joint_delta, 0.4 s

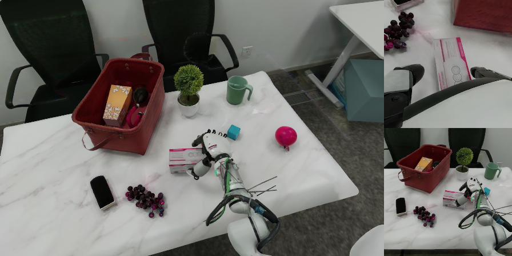R joints -7 -120 -77 108 -40 -12 43, 459 23 93, 54 46 -70, 73 -67 12, 81, tips 7 36 159, 3 142 168, -5 87 92, -23 87 84, -42 90 82. Camera 158 229 764, 49 -33 -81, -57 -82 -1

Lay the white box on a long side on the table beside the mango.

R523507481504486450477510t500498500i500502500
